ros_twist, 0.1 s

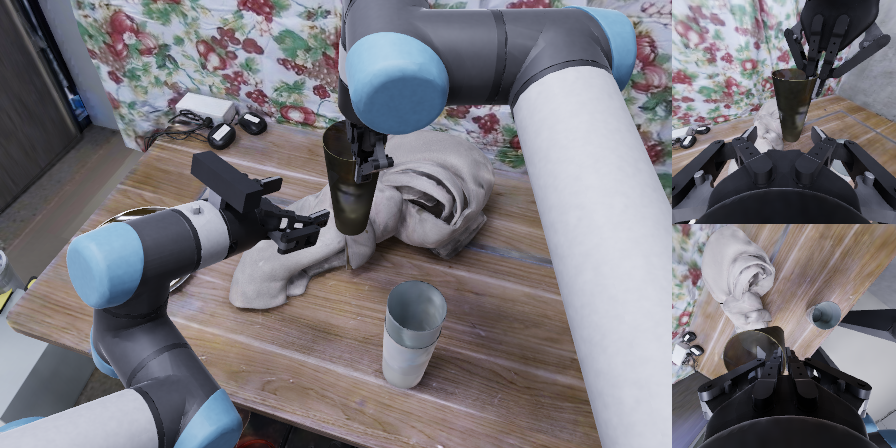R 508 65 408, 8 6 -100, -83 -54 -10, 5. L 471 143 361, 83 -40 -39, -44 -90 -1, 85. Camera 24 -45 873, 62 19 -76, 29 -96 0

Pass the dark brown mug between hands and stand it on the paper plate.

right_twist: {linear: {x: 0.000, y: 0.000, z: 0.000}, angular: {x: 0.00, y: 0.00, z: 0.00}}
right_gripper: {position: 0.000}
left_twist: {linear: {x: 0.002, y: -0.002, z: 0.003}, angular: {x: 0.00, y: 0.00, z: 0.00}}
left_gripper: {position: 0.085}
